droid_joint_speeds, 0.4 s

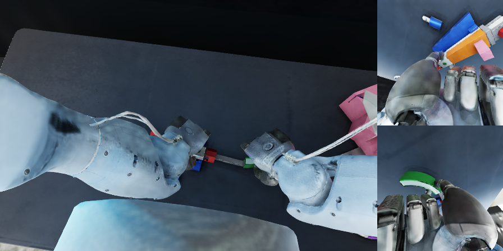R joints 122 -39 -67 118 -92 -12 -34, 366 -169 50, 5 -10 -99, -97 -24 -3, 16, tips -50 -81 195, -47 -103 195, -27 -76 98, -7 -80 92, 11 -87 83. L joints 116 1 -60 101 -52 -24 -34, 390 -22 40, 0 0 -100, 97 -23 0, 28, tips -47 78 196, -48 116 197, -22 76 100, -3 78 94, 16 85 83. Camera 201 -15 773, 33 2 -94, 5 -100 0

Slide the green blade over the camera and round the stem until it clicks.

[0.24, 0.96, -0.47, 0.08, 0.96, -0.85, -0.21, 1.00, 0.000, 0.000, 0.000, 0.000, 0.000, 0.000, 0.000, 0.000, 0.000, 0.000, 0.000, 0.000, 0.000, 0.000, 0.000, 0.00, 0.00, 0.00, 0.00, 0.00, 0.00, 0.00, 1.00, 0.000, 0.000, 0.000, 0.000, 0.000, 0.000, 0.000, 0.000, 0.000, 0.000, 0.000, 0.000, 0.000, 0.000, 0.000]
